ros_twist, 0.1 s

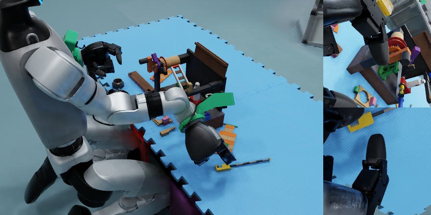R 345 -282 57, 55 -6 -83, -5 -100 4, 25, tips 6 69 125, 3 103 118, -42 46 51. L 214 108 154, 10 -98 -18, -92 -2 -40, 51, tips -8 -57 130, -9 -116 125, -46 -48 60. Camera -94 -681 655, 41 67 -62, 85 -53 0

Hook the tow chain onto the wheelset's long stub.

right_twist: {linear: {x: 0.005, y: -0.002, z: 0.000}, angular: {x: -0.02, y: -0.02, z: -0.01}}
right_gripper: {position: 0.032}
right_thumb: {thumb_x: 0.000, thumb_y: 0.000, thumb_z: 0.000}
right_index: {index_x: 0.000, index_y: 0.000, index_z: 0.000}
right_middle: {middle_x: 0.000, middle_y: 0.000, middle_z: 0.000}
left_twist: {linear: {x: 0.000, y: 0.000, z: 0.000}, angular: {x: 0.00, y: 0.00, z: 0.00}}
left_gripper: {position: 0.057}
left_thumb: {thumb_x: 0.000, thumb_y: 0.000, thumb_z: 0.000}
left_index: {index_x: 0.000, index_y: 0.000, index_z: 0.000}
left_middle: {middle_x: 0.000, middle_y: 0.000, middle_z: 0.000}
